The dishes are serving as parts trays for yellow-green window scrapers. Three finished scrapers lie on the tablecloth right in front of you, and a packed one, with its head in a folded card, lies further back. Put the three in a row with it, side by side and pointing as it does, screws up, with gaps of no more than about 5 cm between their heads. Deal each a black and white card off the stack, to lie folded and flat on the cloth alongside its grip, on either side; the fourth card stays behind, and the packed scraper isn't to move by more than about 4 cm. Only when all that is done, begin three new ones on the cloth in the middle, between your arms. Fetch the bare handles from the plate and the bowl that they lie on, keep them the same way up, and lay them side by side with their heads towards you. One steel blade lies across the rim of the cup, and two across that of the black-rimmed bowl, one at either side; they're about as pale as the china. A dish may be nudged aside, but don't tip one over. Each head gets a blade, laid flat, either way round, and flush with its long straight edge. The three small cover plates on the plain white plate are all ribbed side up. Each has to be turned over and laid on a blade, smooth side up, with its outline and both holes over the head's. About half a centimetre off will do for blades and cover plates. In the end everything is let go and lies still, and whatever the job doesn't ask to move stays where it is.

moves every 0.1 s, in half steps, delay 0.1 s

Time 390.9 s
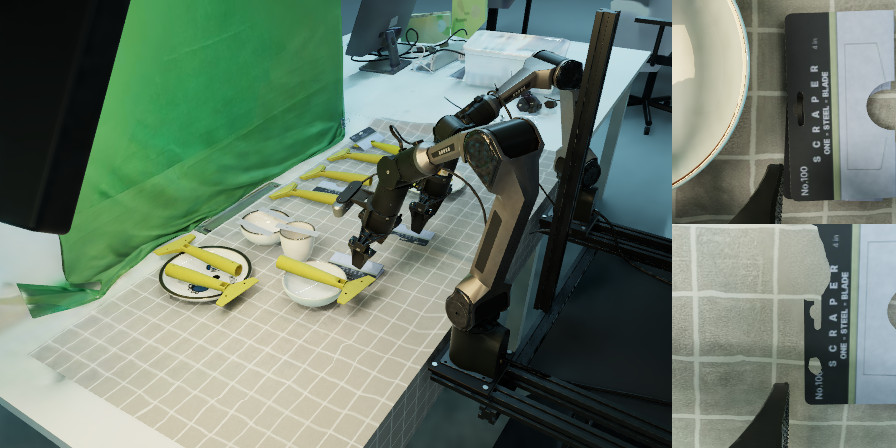C531 R546673544483598512548497588084 L514673510479594526551488585083

R492540508500498498500 L494538508498490500500
R496534506 L496532504
R496530506 L500528502
R498528506 L502528500
R498526506 L502526500
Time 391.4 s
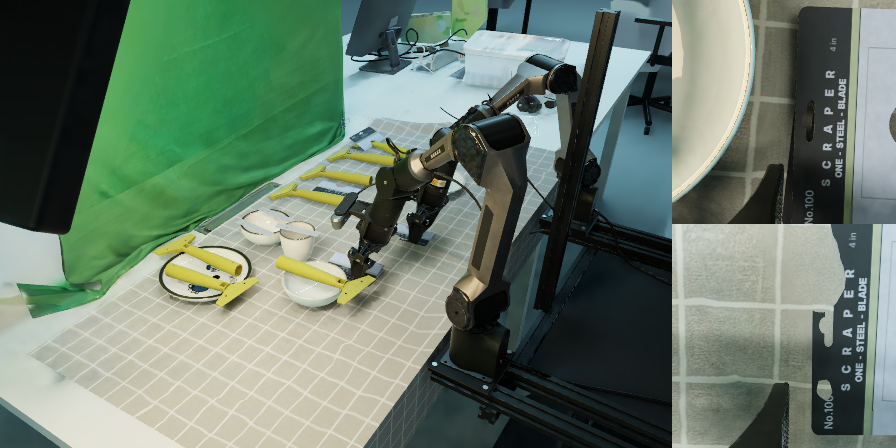C531 R545679544482598512547498588084 L514679511477594526547487588083

R500526506 L502526500
R500526506 L500526500
R500522506 L502522500
R500516506 L502514500
R500512506 L502510498
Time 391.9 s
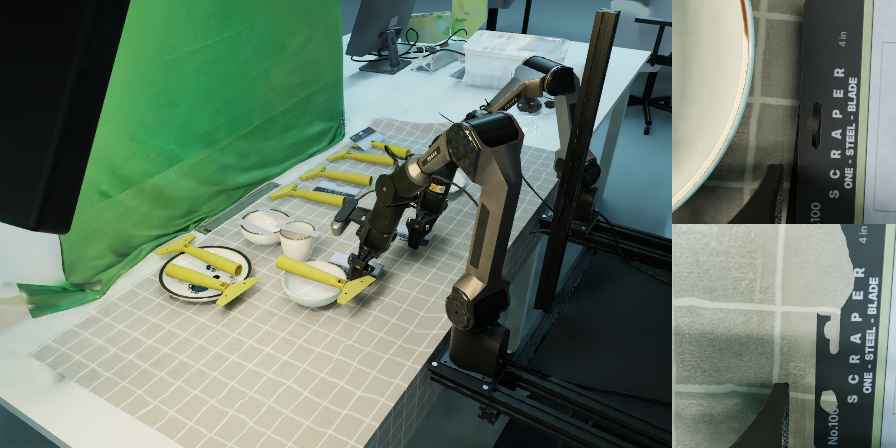C531 R545682544482598512546498589084 L513682511477594526547487588083

R500510506 L502508498
R500510506 L502508498
R500508504 L502508498
R500504502 L502508498
L502508498
